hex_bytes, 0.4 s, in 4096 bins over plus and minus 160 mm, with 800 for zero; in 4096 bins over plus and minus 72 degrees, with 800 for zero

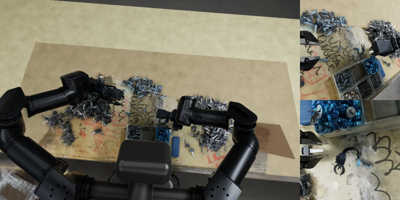R 176 1186 320, -1 100 0, 25 0 97, 23. L -139 1020 415, 51 86 -1, -37 20 -91, 25. Camera 1200, 2 93 38, 100 -2 0

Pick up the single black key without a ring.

80A7FF7FF800800800CAD800800800800800800C65
